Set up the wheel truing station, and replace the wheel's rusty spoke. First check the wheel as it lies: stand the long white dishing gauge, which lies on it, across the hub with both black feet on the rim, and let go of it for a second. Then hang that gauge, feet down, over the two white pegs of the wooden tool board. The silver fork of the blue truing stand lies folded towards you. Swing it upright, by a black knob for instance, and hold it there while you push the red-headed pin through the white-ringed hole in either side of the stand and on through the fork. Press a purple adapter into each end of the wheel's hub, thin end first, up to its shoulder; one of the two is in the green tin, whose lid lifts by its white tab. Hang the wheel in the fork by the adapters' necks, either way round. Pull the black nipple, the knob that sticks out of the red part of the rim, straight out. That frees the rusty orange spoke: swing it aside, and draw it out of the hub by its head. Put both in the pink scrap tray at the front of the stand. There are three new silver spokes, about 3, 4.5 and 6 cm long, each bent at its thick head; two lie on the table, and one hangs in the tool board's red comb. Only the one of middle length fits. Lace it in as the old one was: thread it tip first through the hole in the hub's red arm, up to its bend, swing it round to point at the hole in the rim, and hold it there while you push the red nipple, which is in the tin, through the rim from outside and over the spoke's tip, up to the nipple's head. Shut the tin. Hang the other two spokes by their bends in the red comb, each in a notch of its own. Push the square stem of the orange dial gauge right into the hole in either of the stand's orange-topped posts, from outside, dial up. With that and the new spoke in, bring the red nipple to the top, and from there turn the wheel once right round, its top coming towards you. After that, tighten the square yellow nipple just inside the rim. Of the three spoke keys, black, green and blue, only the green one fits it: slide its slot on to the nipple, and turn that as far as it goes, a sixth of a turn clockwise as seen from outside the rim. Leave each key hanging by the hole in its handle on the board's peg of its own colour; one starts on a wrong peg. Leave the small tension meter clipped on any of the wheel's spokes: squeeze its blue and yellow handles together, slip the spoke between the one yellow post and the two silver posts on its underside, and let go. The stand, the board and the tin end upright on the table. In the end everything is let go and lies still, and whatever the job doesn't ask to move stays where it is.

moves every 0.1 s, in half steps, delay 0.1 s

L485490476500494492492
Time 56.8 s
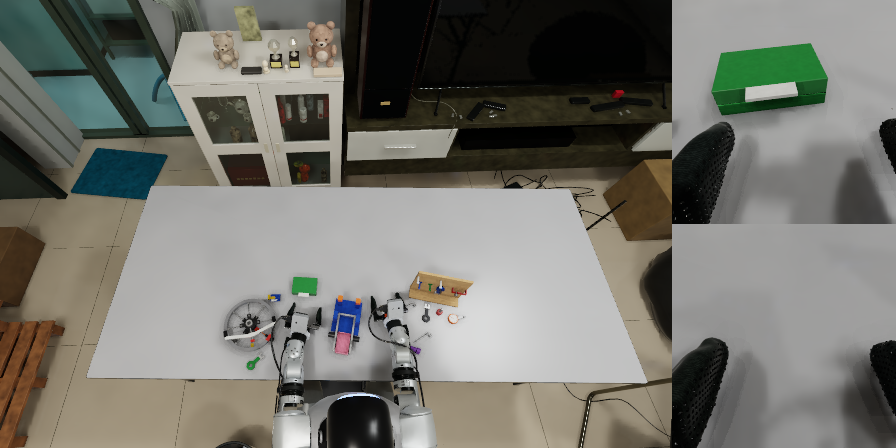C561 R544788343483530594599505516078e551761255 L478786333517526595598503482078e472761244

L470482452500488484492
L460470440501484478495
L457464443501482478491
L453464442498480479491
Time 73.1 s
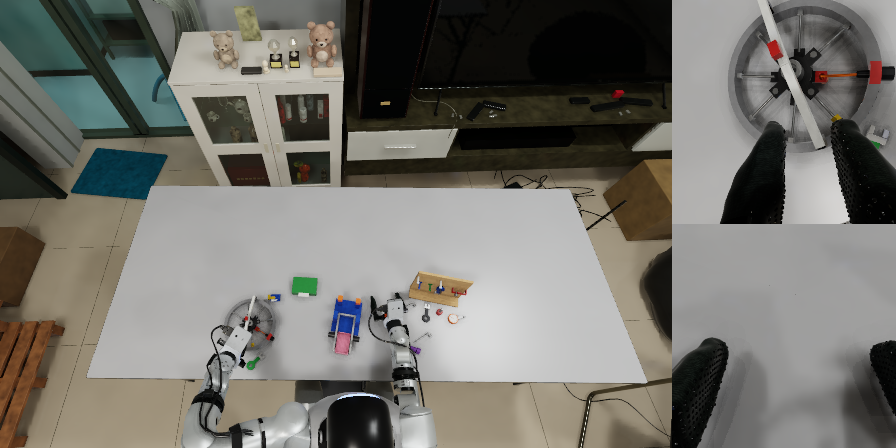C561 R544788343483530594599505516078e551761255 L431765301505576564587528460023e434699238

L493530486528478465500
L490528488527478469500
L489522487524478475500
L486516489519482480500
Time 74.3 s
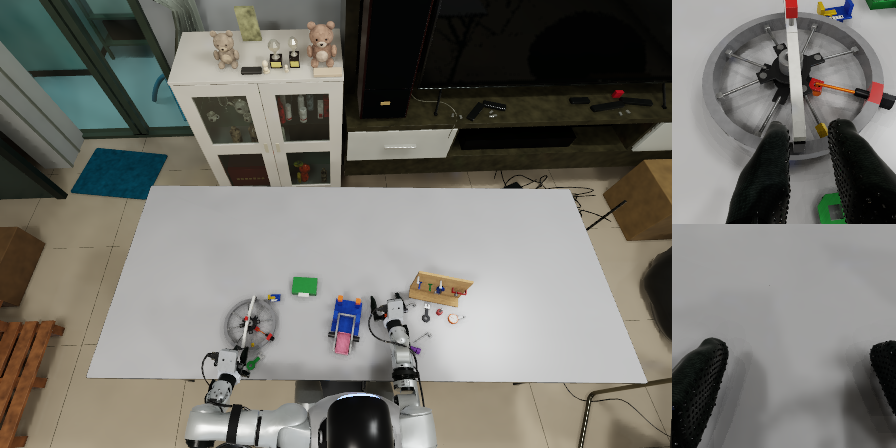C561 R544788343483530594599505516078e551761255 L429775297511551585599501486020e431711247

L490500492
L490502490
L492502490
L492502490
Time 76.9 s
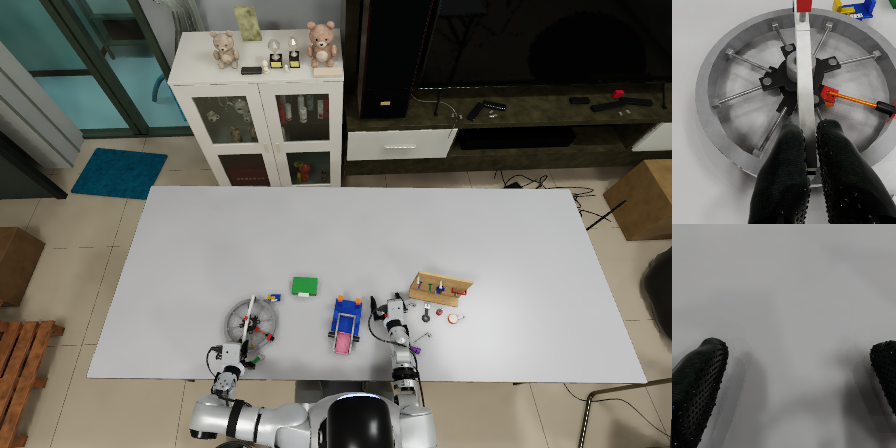C561 R544788343483530594599505516078e551761255 L429780303507552585600502491008e431715251

L503498505
L501496504
L501498504
hold
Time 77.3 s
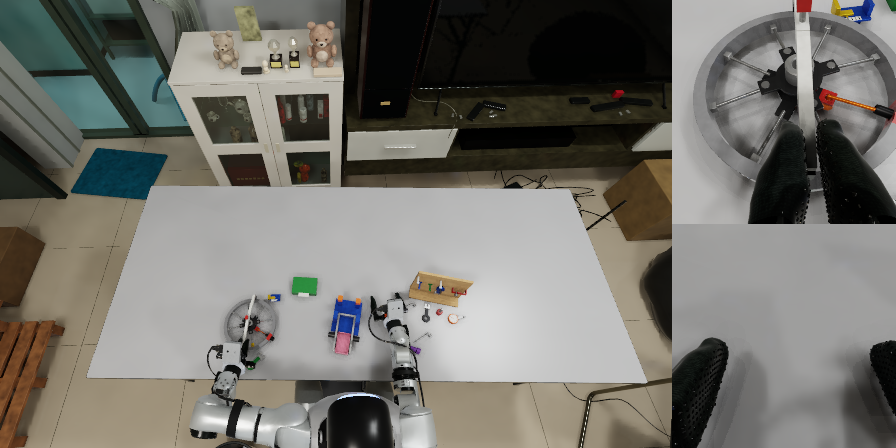C561 R544788343483530594599505516078e551761255 L430780304507551586600502491008e432715251

hold
hold
R494462480510496512491 L502472500
R488422461519492525491 L503446503
R483400457520486529485 L531444507498508498493
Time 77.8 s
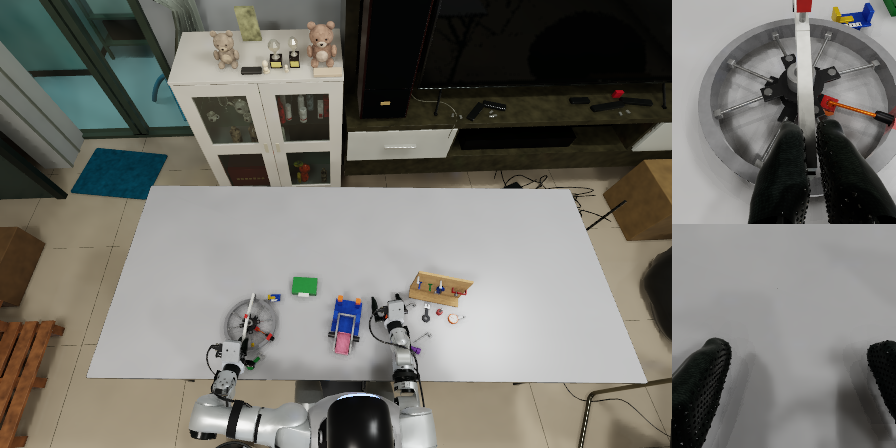C561 R544786341482528594598507517073e551761253 L429776305506550586600503491008e432713250

R479398467516484528489 L565464510495518497493
R482408469513484523494 L583474514495524497493
R489438477509490516500 L559482509497516497493
R486442479504486509490 L561482510497518497493
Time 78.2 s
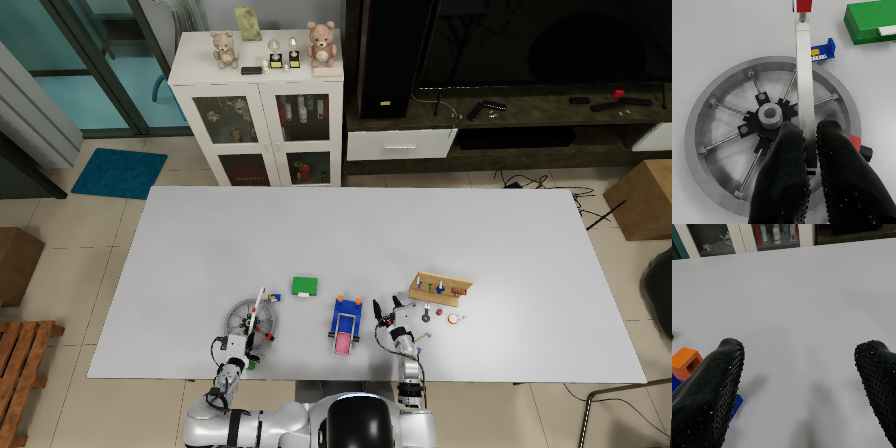C561 R541770335471516594595520526060e552762245 L437769307514551585598503482008e432706246

R482438478499482506490 L568478515498520500493
R478428470499478506495 L582470520500524500493
R480446477499484506500 L563480512498518500493
R480450479498482498490 L563478512498518500493
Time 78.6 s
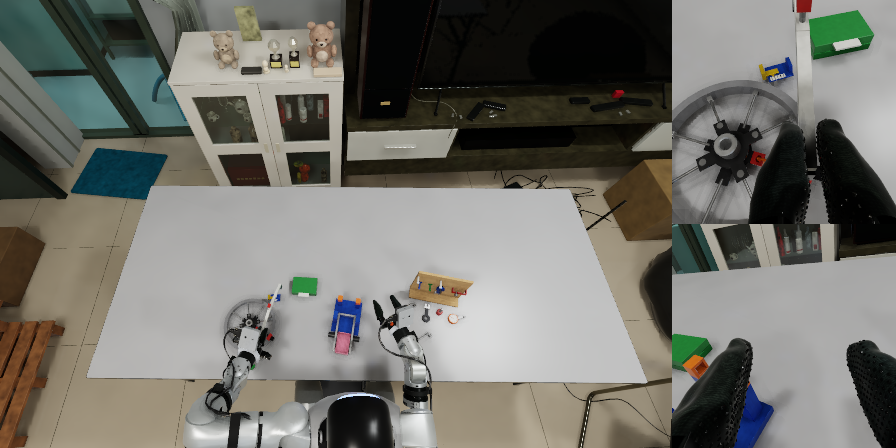C561 R538760331462514591591522535051e555761246 L448765310523552582596502472008e432704246

R478446481498480491490 L570474516498520498493
R476436478499476487494 L584468521500526498493
R484456482498484491500 L564478514500520498493
R485464484498486489491 L566478515498518498493
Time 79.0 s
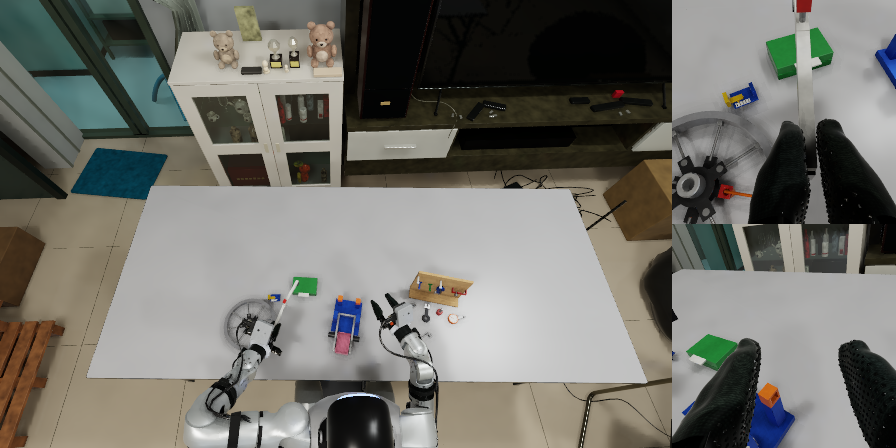C561 R533749328451515586587517546042e559760251 L459761313532552579592502461008e432704247

R481462485499486485491 L572474516498520498493
R476450487502482482494 L587468522500524498493
R484468488499488485500 L565476512500518500493
R478474497495490487490 L565474512498518498493
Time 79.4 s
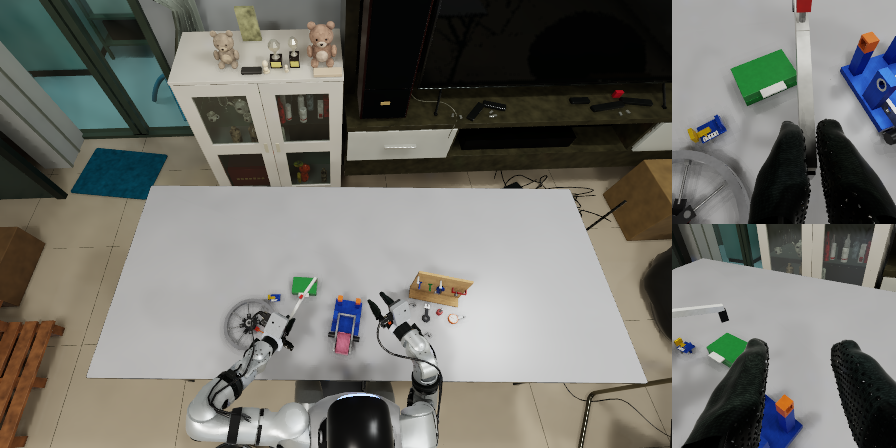C561 R529740326444518581583509556033e561757260 L470757316541553574587502451008e433704251

R468468505495490485490 L568470515498520498493
R459460509494488482494e495448585 L586466519500526498493
R472480506493492486500e506458555 L562474514500518498493
R484502498489494493500 L562474514500518498493
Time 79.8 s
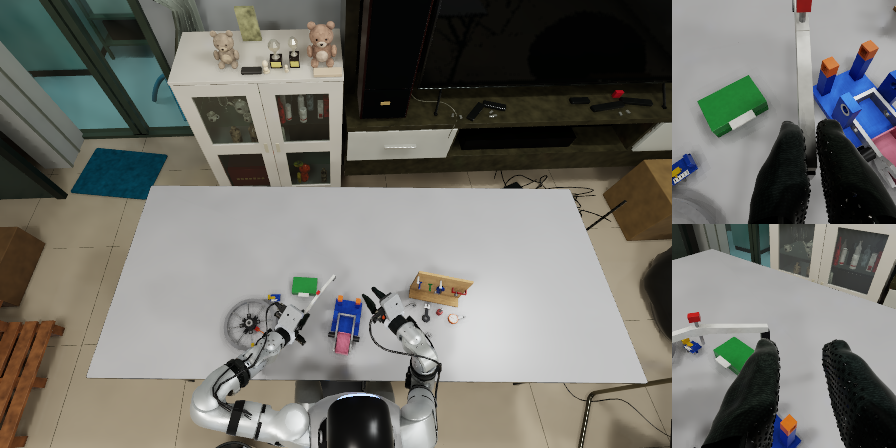C561 R523732327441522577579500561024e560751272 L482754318550554568580501440008e434704257

R500508500492500498500 L568468517500520498493e513510542
R502504500 L579464522500524498493e518510549
R503502503 L559464519502516498493
R505502505e522494495 L551466518504514499493
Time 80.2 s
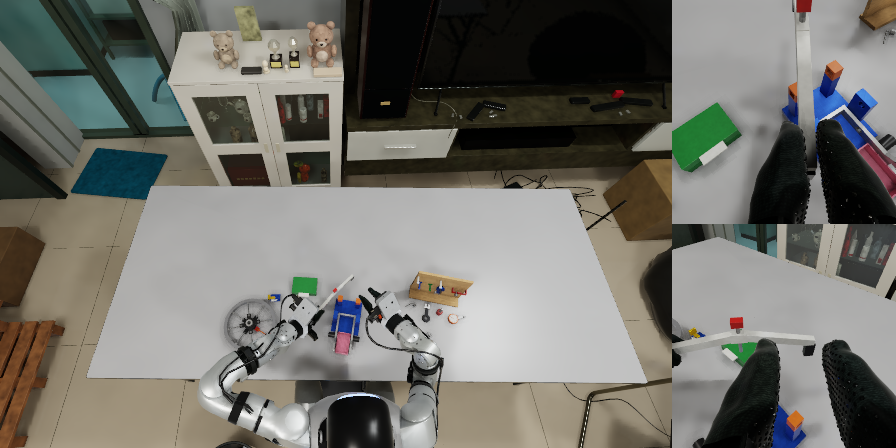C561 R521733327440526575578500563023e561748274 L493751320557555561573500432008e436705265

R505500505e526494494 L546470514504512499493
L544472512502514498493
L537474510502510498493
L531476509503510497493
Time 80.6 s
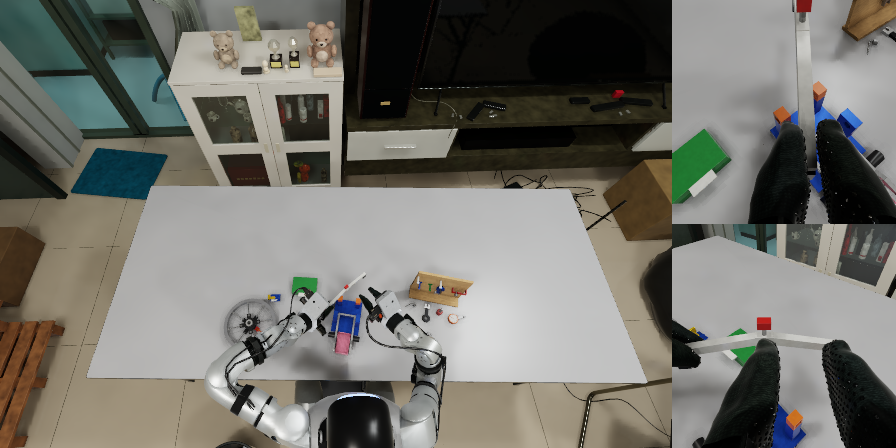C561 R521733327440527575578501562023e564747274 L499748323561555557568501427008e439705270

R504500501e527492490 L529478507503508497493
Re531490489 L525478508503508497493
R497502497 L525478508503508497493
R496500499 L525478508503508497493
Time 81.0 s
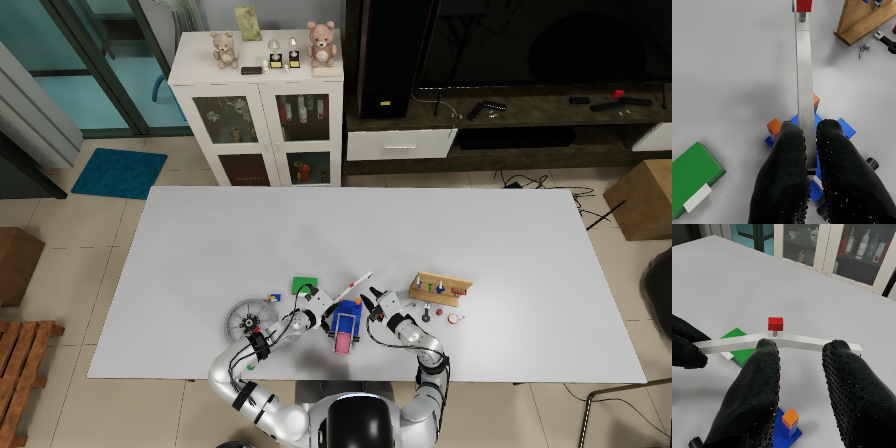C561 R522733327440527576579500562023e567746273 L503747324563555555565500424008e441705272

L525478506505506497493
R504500501e527488490 L521480505505506497493
Re527488490 L516482502505504497493
L512482503
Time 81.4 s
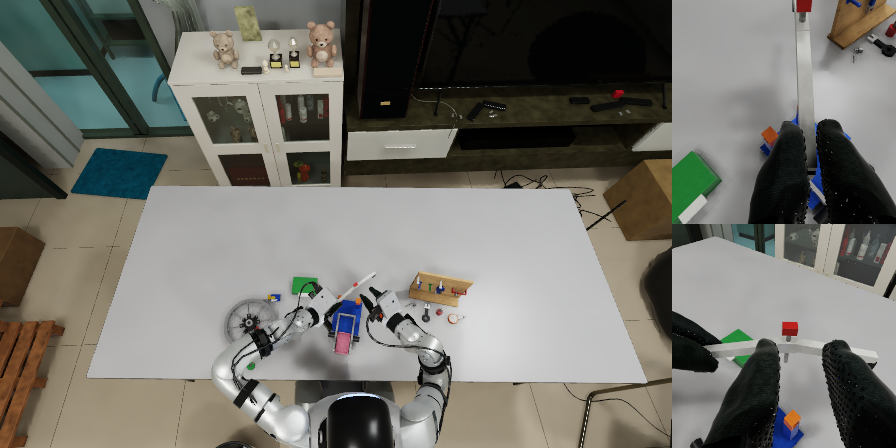C561 R522733327441527576579500562023e568746273 L505746324564555553564500423008e442705274

L512482503
L512482501
R503502503 L512482501
L508486500
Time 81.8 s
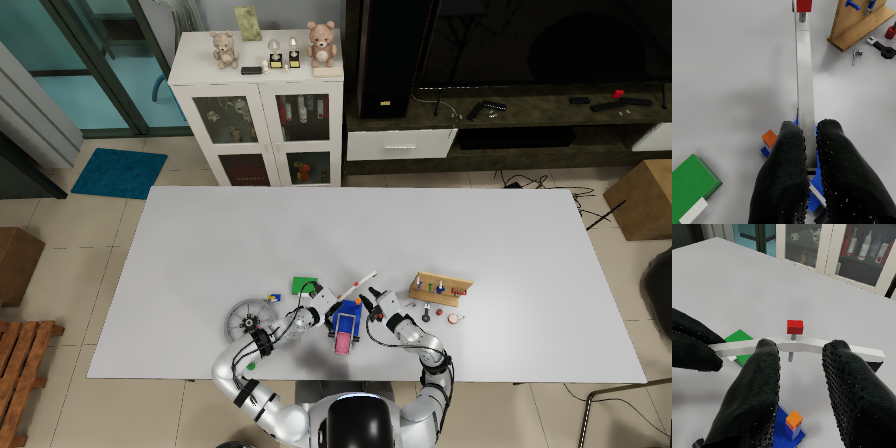C561 R521733327440526576578501562023e570745272 L506745324565555553563501422008e442705274

L506492499
L504496499
hold
hold
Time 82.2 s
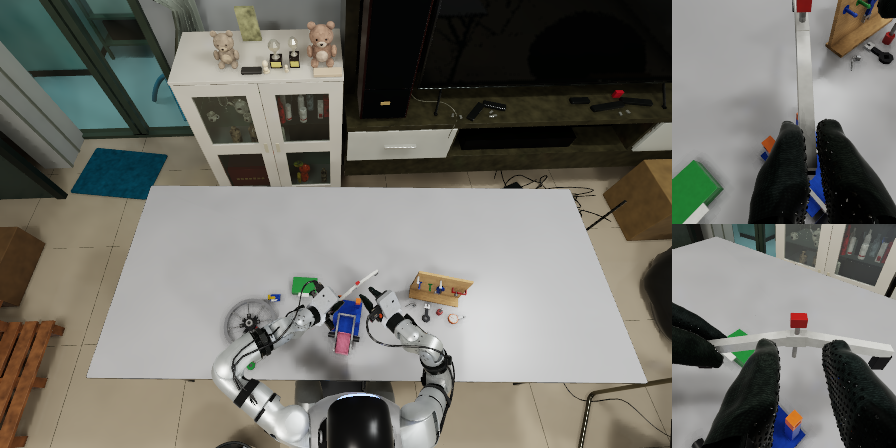C561 R522733327440527576579501562023e570745272 L506744325565553553563501422008e443704274

hold
R493502513500500502500
R487506524
R484506527500498502500
R485504523
R485502519
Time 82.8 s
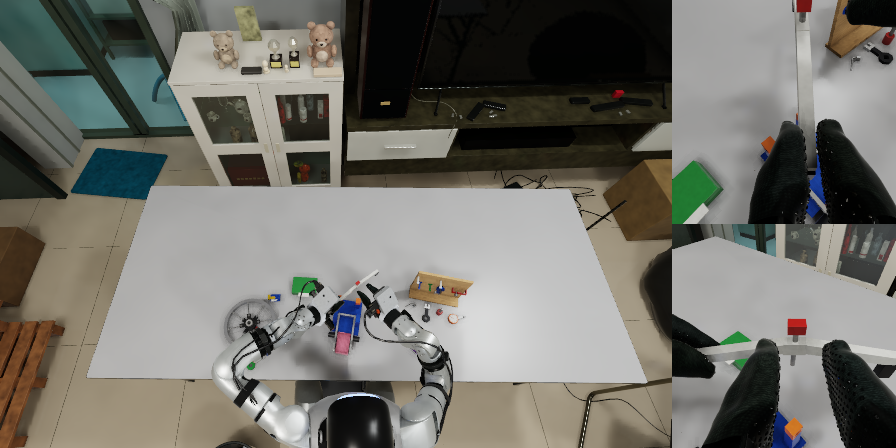C561 R520734331440527575578502562023e569744273 L506744325566553553563501422008e443704274

R488502518
R489500514502498502500
R489500512
R487498511
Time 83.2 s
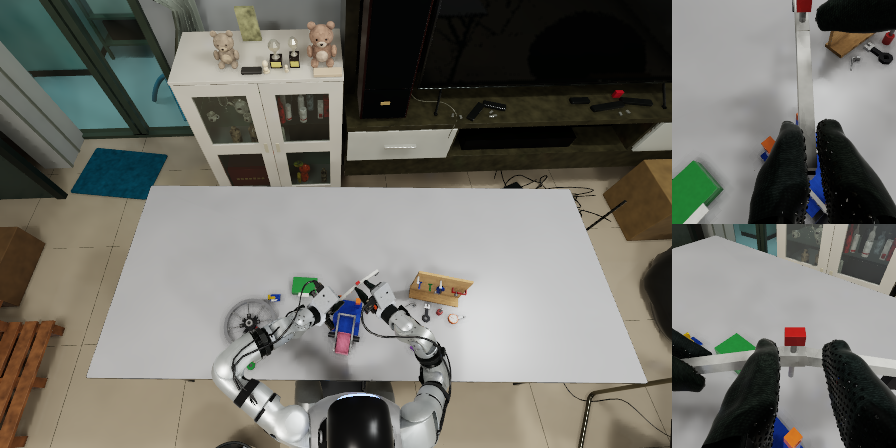C561 R518735334439527575578502563023e569744274 L506744325566553553563501422008e443704274

R487496511
R490496506502500502476
R495496503502500502476
R498494502502500500489
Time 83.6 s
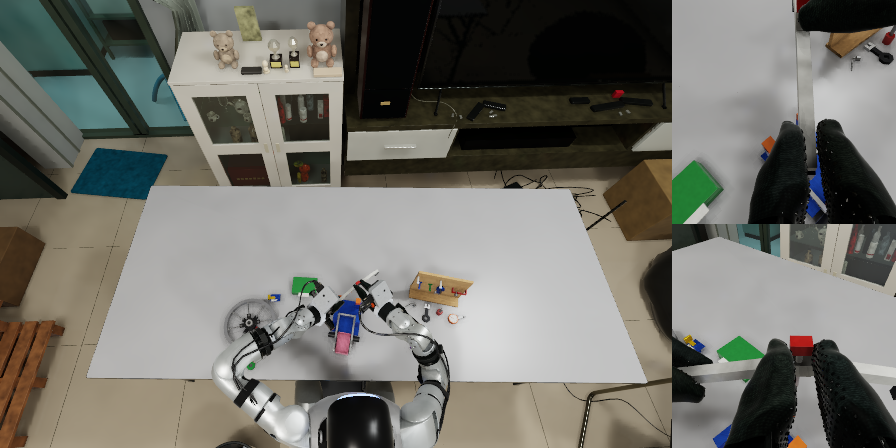C561 R516736335438527574577503563012e568744275 L506744325565554553563501422008e443704274

R500494502502500500489
R500494502502500500489
R500494502
R500494502
R500494502
R500496500
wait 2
L498502500498500500514
L498502500498500500511
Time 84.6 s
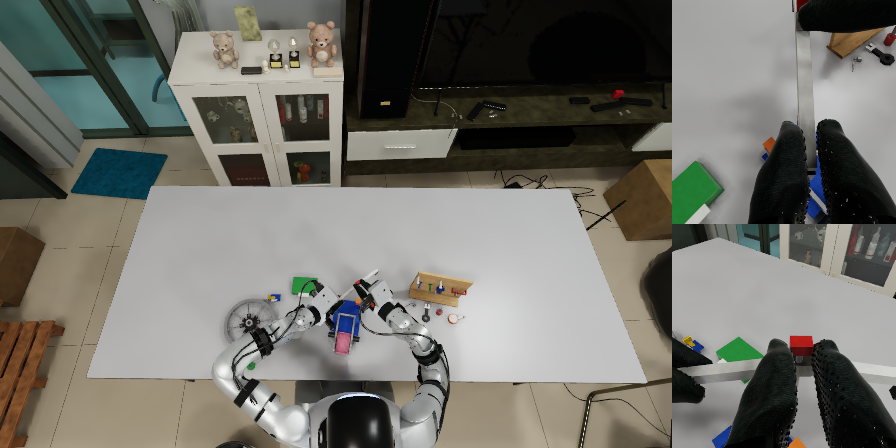C561 R516736335438527574577503563012e568744275 L506743325565553554563501422009e443704274

L500502500500500500508
hold
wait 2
L486490489
L472480477
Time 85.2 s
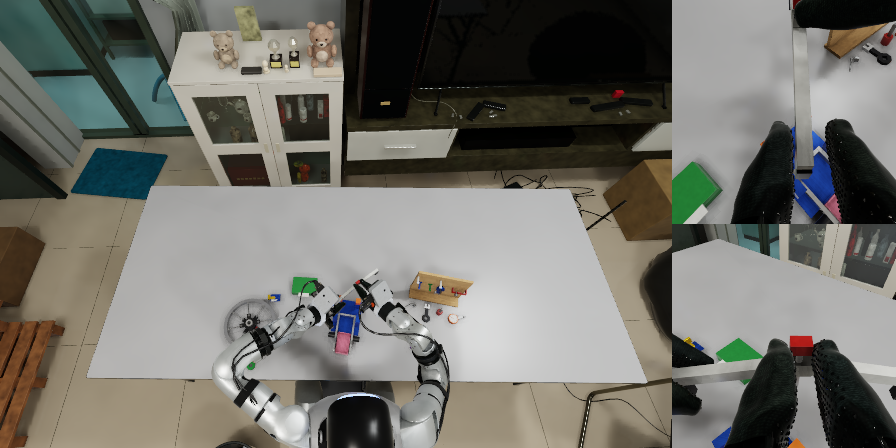C561 R516735335438526574577503563012e568744275 L506743325566553553563501422017e442704274

L464472469
L469470466
R521506480500510500490 L483480476
R543512463500520500490 L497492487
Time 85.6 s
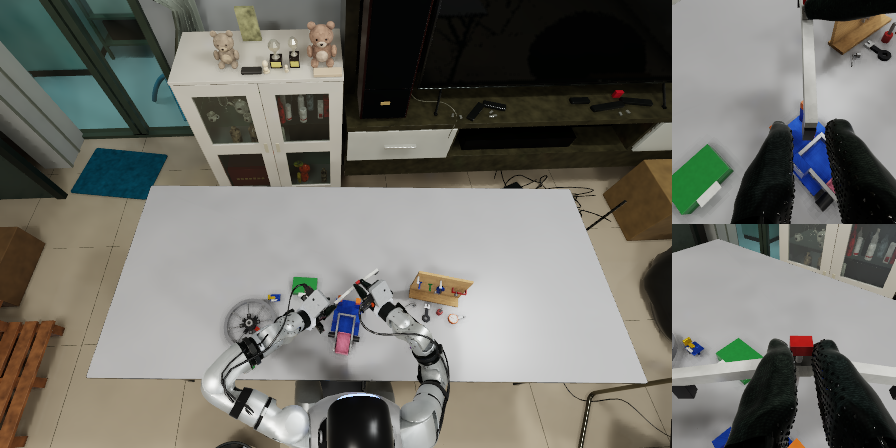C561 R517735335439526575578502562012e568744274 L500739321565553555564502423017e438702267

R553516448500522500490 L505498495
R564514461500526498490
R571518475500528498490
R561516485500524498490
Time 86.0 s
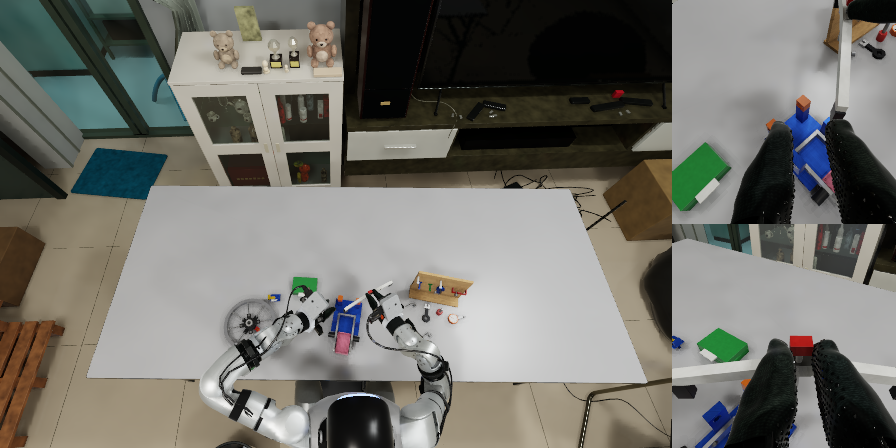C561 R527738328451526584587503550012e570749266 L500738320565553554563501422017e438701266

R565518494500526498490
R573516502500532498490
R569516503500530498490e521500462
R569516505500530498490e521498462
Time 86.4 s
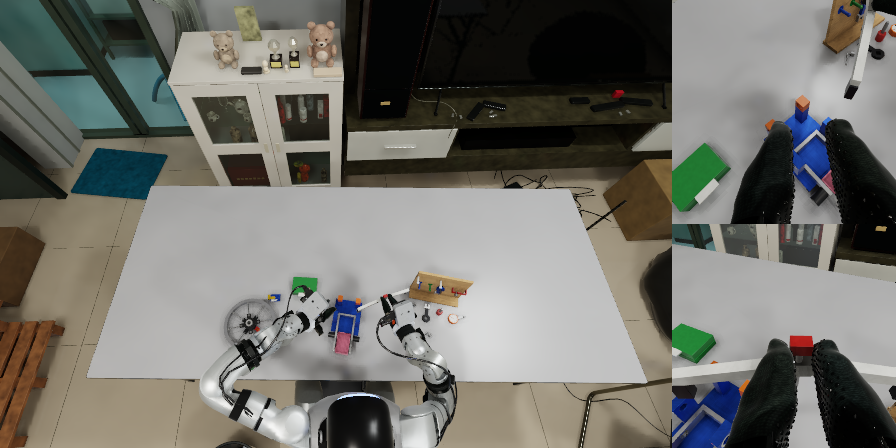C561 R539741327466526590594503535012e572752259 L500738319565553554563501422017e438701266

R572520506500530498490
R564520506498526500490
R572520508498530498490
R578522509498532498490
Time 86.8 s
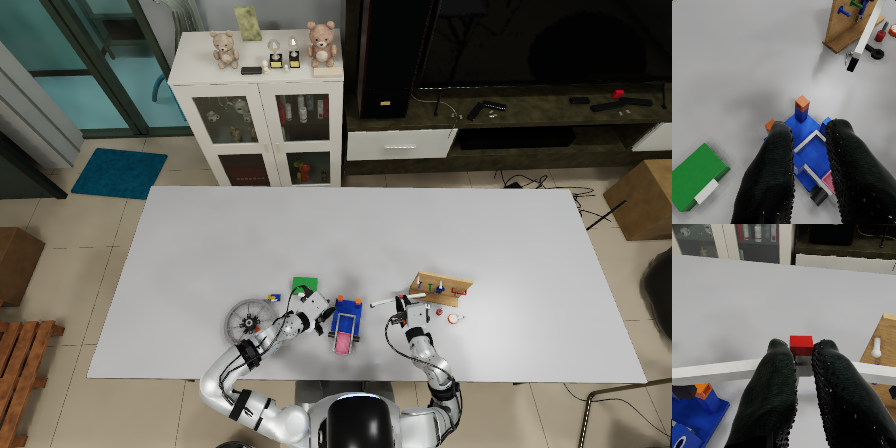C561 R550744328482526595598502518012e574752253 L500738319566553554563501422017e438701266

R570522507498528498490
R571522514498528498490
R569522520498530500490
R569526520498530500490 Le498510502
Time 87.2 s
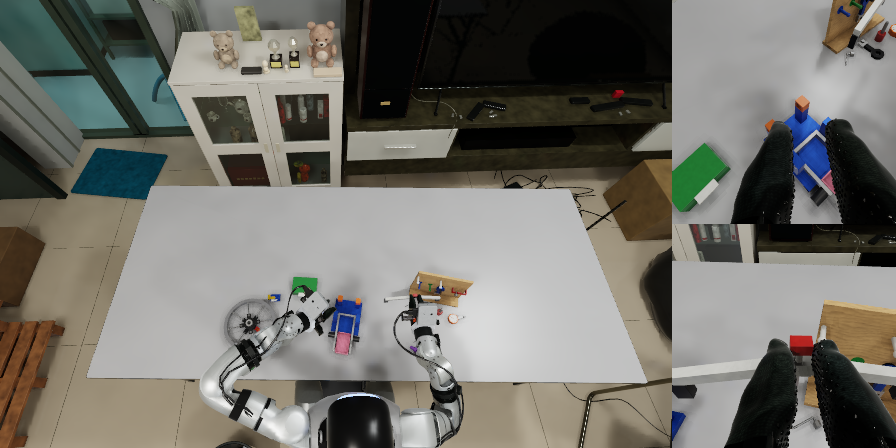C561 R562747330499526596600501501012e574752250 L500738319566553554563501422017e438701266

R556522523498524498490 Le498512502
R543516526498518498490
R529516525497512497490 L497498503
R524516520496510499490
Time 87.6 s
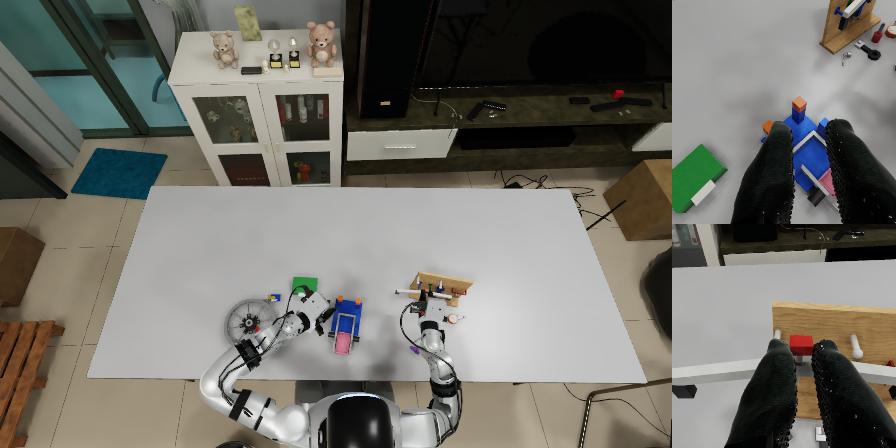C561 R571749334512526596599502487012e574753252 L500738319566553553562500422017e438702266

R519516515497508497490
R515512514497506497490
R514510511
R512510511498504498490
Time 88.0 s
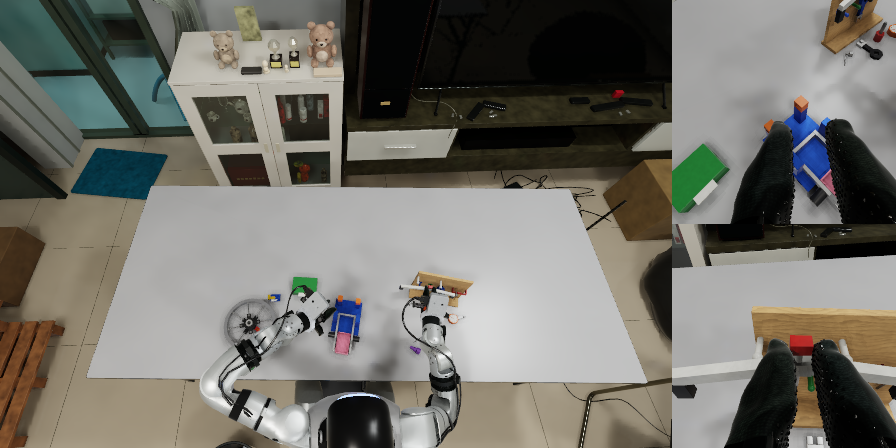C561 R574751337517527595598501483012e573752254 L500738319566553553562501422017e438702266

R512510511498504498490
R512506511
R507506506
R504506501
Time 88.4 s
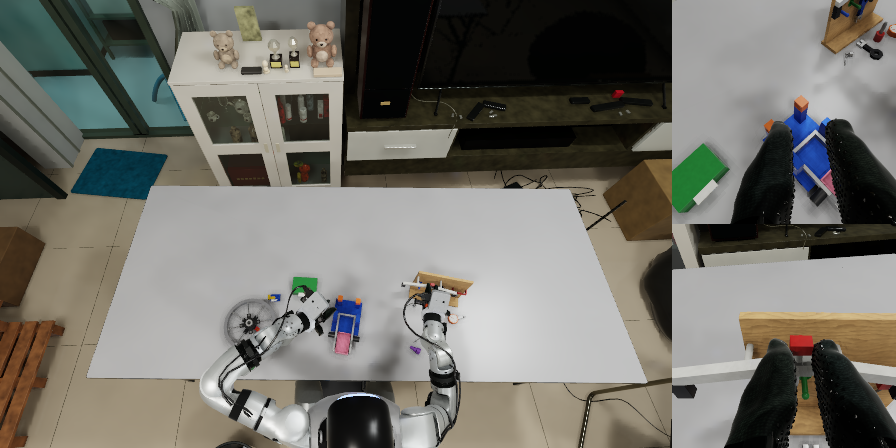C561 R576751339519527595598501480012e573752256 L500738319566553553562501422017e438703266

hold
hold
hold
hold
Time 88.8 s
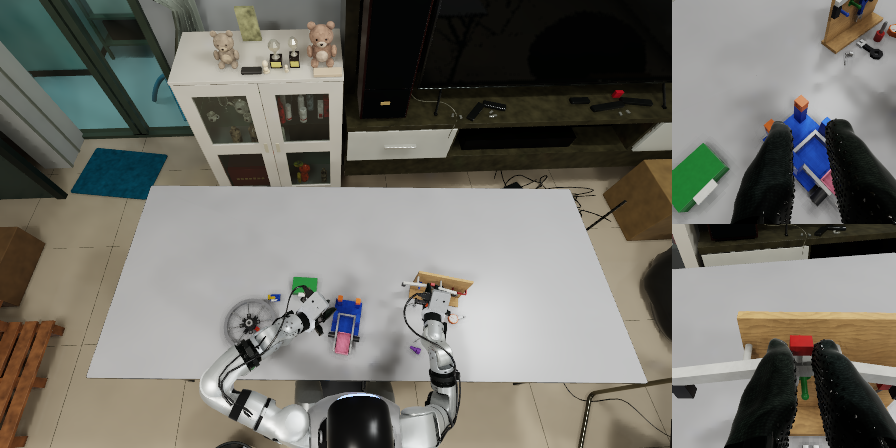C561 R576752339519527595598501480012e573752256 L500738319566553553563501422017e438703266

hold
hold
hold
hold
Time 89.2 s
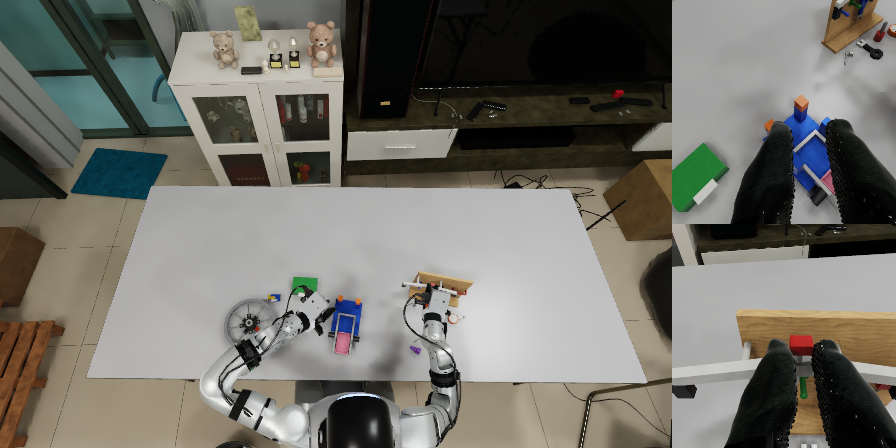C561 R576752339519527594598500481012e573752256 L500738319566553553563501422017e438703266

hold
R501500513500502500490
R503500521
R503500523
R502502519
R502500519
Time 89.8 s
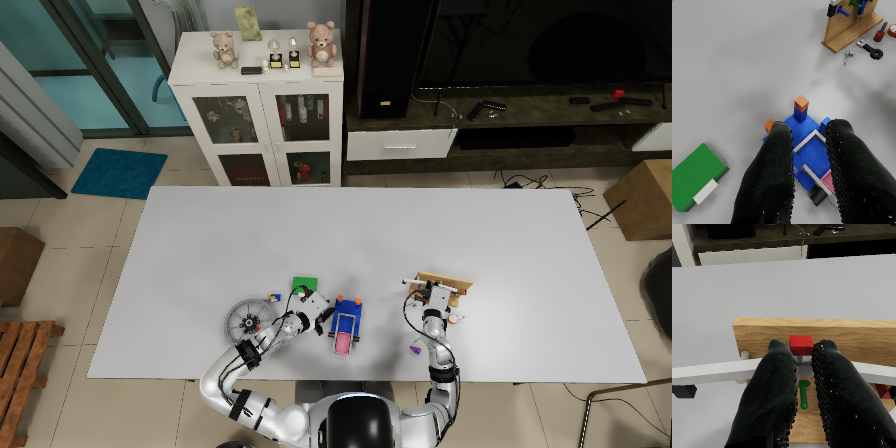C561 R577752342520527594598500480012e573751258 L500738319566553553563501422017e438703266

R500498518
R500498516
R500504510
R501510506
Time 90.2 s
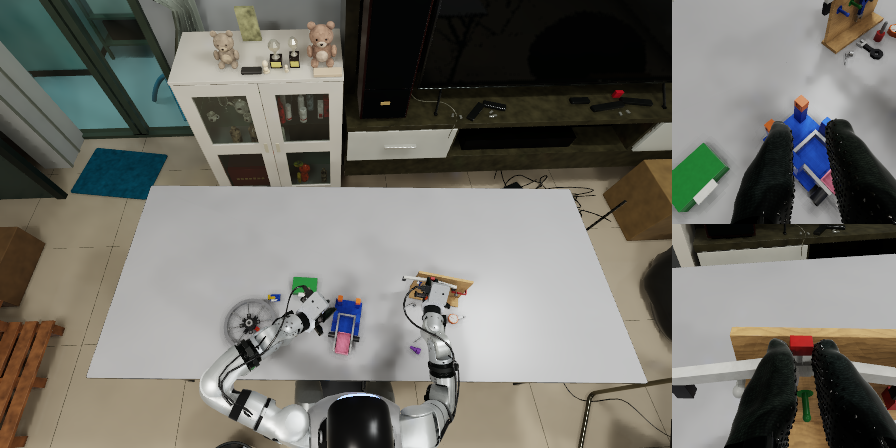C561 R577753345520528594598500480012e573751260 L500738319566553553563501422017e438703266

R499506504
R498502502
R498502502498500502514
R498502502498500502512
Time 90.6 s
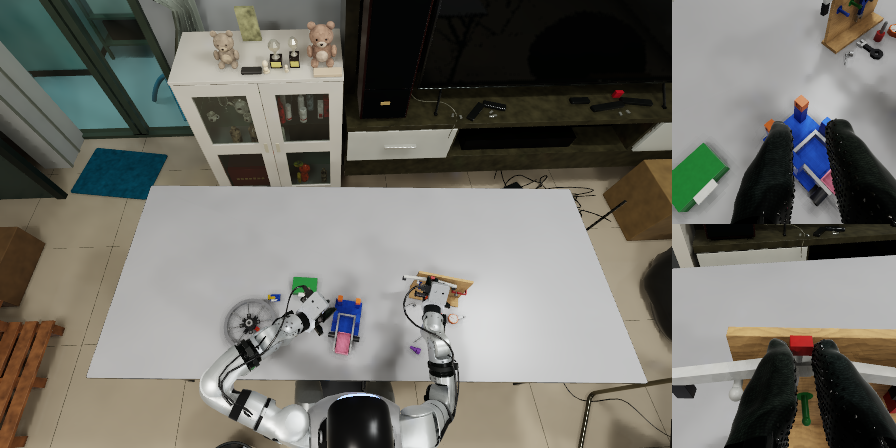C561 R578753345520527594598500480012e572751260 L500738319566553553563501422017e438703266

R496502501498500502509
R496500499
R496500501
hold
